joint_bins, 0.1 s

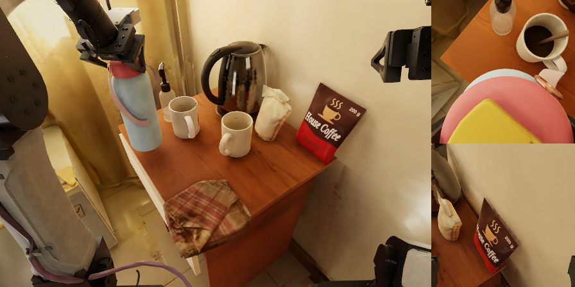R joints -19 48 60 -45 -16 -11, 271 -275 316, 85 0 -53, 0 -100 1, 90. L joints 4 100 103 -69 9 17, 408 228 255, 41 -14 -90, -27 -96 3, 68. Camera -110 31 510, 72 1 -69, -1 -100 -3

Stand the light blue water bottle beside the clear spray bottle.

128 128 128 128 128 128 255 129 134 134 128 127 126 79
